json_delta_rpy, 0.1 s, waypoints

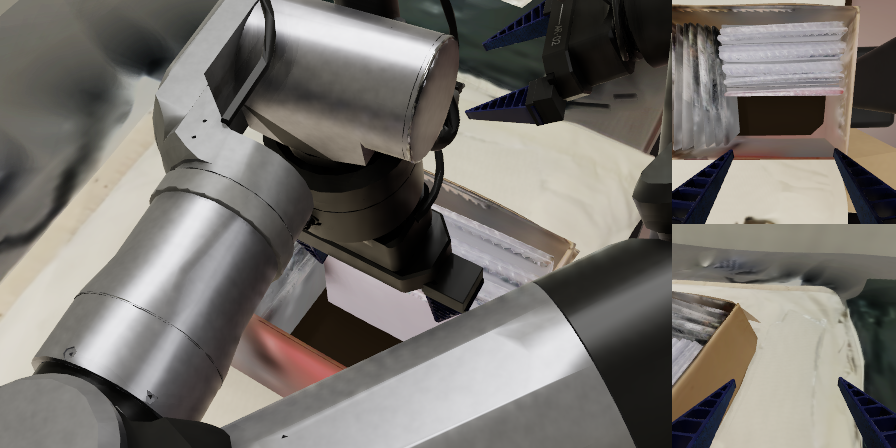R 303 -217 151, 81 26 -53, 30 -95 -1, 103. L 247 82 193, 0 -32 -95, -100 1 0, 102. Camera 37 483 795, 34 -55 -76, -85 -53 0

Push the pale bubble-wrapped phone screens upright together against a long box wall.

{"right": {"position": {"x": 2.4, "y": -3.2, "z": 2.5}, "rotation": {"roll": -0.5, "pitch": -0.7, "yaw": -0.1}, "grip": 1.00}, "left": {"position": {"x": -0.7, "y": 0.5, "z": -0.1}, "rotation": {"roll": 0.0, "pitch": 0.0, "yaw": 0.1}, "grip": 1.00}}
